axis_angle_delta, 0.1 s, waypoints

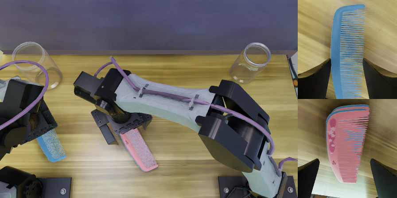R 159 46 32, -1 0 -100, 50 -87 -1, 86. L 175 296 57, 43 25 -87, 49 -87 0, 53. Camera 2 -1 717, 36 -1 -93, -1 -100 1

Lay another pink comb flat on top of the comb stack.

right position: 1.0 0.0 3.0; rotation: -0.89 -0.45 0.12 0.4; gripper: 8.7
left position: 0.0 0.1 0.0; rotation: -0.32 -0.58 0.75 0.2; gripper: 4.4
